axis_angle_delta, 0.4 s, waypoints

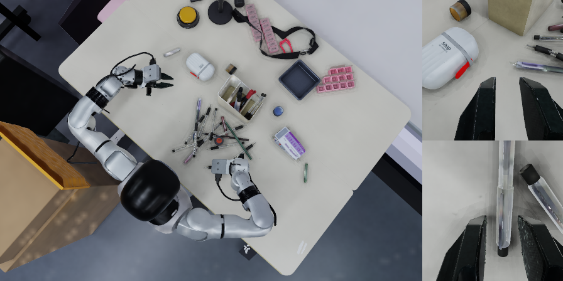R 216 -131 12, -5 4 -100, 80 59 -2, 22. L 300 226 133, 55 -66 -51, -77 -64 1, 17. Camera 138 -98 1328, 8 8 -99, 63 -77 -1

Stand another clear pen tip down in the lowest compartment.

right position: 0.1 0.0 0.0; rotation: 0.82 -0.57 0.03 0.5; gripper: 0.0
left position: 0.0 0.0 0.0; rotation: -0.43 -0.13 0.89 0.1; gripper: 1.7
